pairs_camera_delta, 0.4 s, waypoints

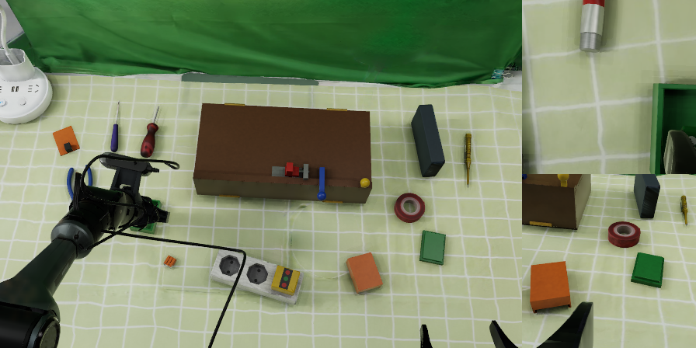R 306 243 870, -2 -68 73, 100 -6 -3, 100. L -226 66 1044, 5 9 99, 98 19 -7, 18. Camera 1027, 0 -42 -91

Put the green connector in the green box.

R: position x=+0 y=+0 z=+0 | L: position x=+5 y=-6 z=-4 rotation rx=+2.0 ry=+0.7 rz=-2.3 grip=-5
